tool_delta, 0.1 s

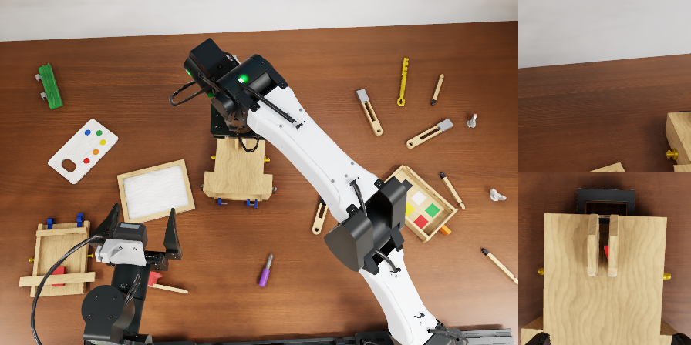R -32 726 380, -3 96 29, 100 4 -3, 49. L -197 715 206, 8 8 99, 100 1 -8, 95. Camera 896, 0 93 37, 100 0 0

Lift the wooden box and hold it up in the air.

R500493509496501501499 L500500500
